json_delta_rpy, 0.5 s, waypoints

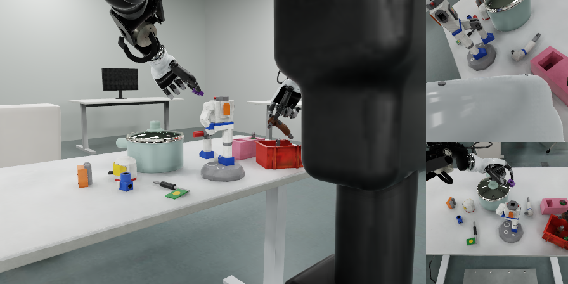R 393 -252 137, 19 77 -60, 81 -47 -35, 25, tips -67 134 179, -67 174 195, -65 125 142, -84 131 131, -103 137 119. L 487 -30 231, -39 -82 -43, 92 -39 -10, 26, tips 38 113 195, 42 173 210, 45 124 155, 66 127 146, 87 134 139. Camera -271 556 254, 75 -64 -18, -65 -76 0

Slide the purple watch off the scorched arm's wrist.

{"right": {"position": {"x": -1.0, "y": -0.8, "z": -43.3}, "rotation": {"roll": -0.2, "pitch": 0.1, "yaw": 0.3}, "grip": 0.00, "thumb": {"thumb_x": 0.0, "thumb_y": -0.2, "thumb_z": 0.1}}, "left": {"position": {"x": 0.0, "y": 0.0, "z": 0.1}, "rotation": {"roll": 0.0, "pitch": 0.0, "yaw": -0.1}, "grip": 0.00, "middle": {"middle_x": 0.0, "middle_y": 0.0, "middle_z": -0.1}}}
